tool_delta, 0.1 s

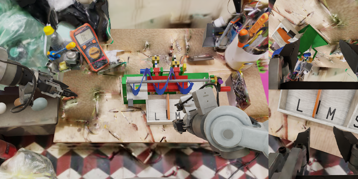R 146 747 251, -16 92 36, 95 4 31, 35. L -213 685 333, 64 76 10, -60 41 69, 62. Camera 844, -1 90 44, 100 1 0

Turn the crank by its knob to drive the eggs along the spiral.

R490517488505502489501 L532518487491495504501
